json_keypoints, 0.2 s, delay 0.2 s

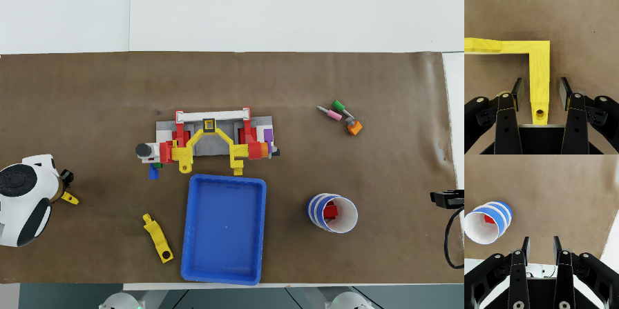R 430 -455 307, -1 0 -100, 9 -100 0, 36. L 436 569 22, -10 36 -93, 84 -48 -27, 48. Camera 459 2 858, 12 0 -99, -1 -100 0
{"right": {"points": [430.4, -454.9, 427.4, 427.2, -427.0, 307.5, 432.1, -482.5, 307.4]}, "left": {"points": [447.7, 526.1, 133.2, 464.1, 552.5, 12.4, 407.1, 584.9, 31.0]}}

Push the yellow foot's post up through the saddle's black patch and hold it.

{"right": {"points": [430.5, -454.9, 427.6, 427.3, -426.9, 307.7, 432.2, -482.7, 307.6]}, "left": {"points": [446.4, 526.5, 134.2, 460.3, 553.8, 13.8, 406.8, 584.1, 31.5]}}
